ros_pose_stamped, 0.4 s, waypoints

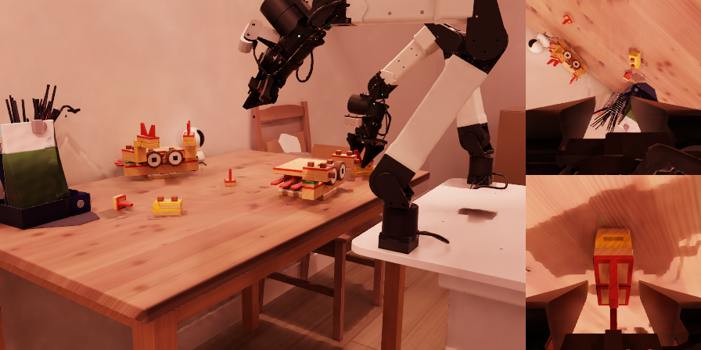R 350 -291 41, 17 30 -94, -86 50 1, 53. L 310 319 273, 76 -12 -64, -32 80 -52, 45. Camera -296 1139 334, 56 -80 -21, -82 -58 0
right_pose: {position: {x: 0.3498, y: -0.2908, z: 0.0414}, orientation: {x: -0.490, y: 0.854, z: 0.090, w: 0.150}}
right_gripper: {position: 0.0531}
left_pose: {position: {x: 0.3098, y: 0.3188, z: 0.2726}, orientation: {x: -0.263, y: 0.867, z: -0.182, w: 0.381}}
left_gripper: {position: 0.0452}

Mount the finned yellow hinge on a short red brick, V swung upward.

right_pose: {position: {x: 0.3510, y: -0.2894, z: 0.0369}, orientation: {x: -0.490, y: 0.855, z: 0.086, w: 0.149}}
right_gripper: {position: 0.0188}
left_pose: {position: {x: 0.3097, y: 0.3188, z: 0.2726}, orientation: {x: -0.262, y: 0.868, z: -0.182, w: 0.381}}
left_gripper: {position: 0.0459}
